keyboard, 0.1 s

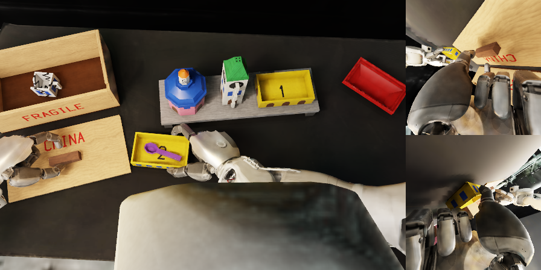R -61 762 190, -64 76 7, -11 1 -99, 74, tips -65 -48 202, -64 -137 202, -28 -75 100, -8 -78 93, 10 -86 82. L -331 739 177, 48 87 12, -24 0 97, 39, tips -50 72 197, -48 120 197, -26 77 97, -6 79 93, 13 86 84. Camera 783, 0 96 30, 100 0 0

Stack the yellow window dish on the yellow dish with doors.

R> r4 x43 L> z4
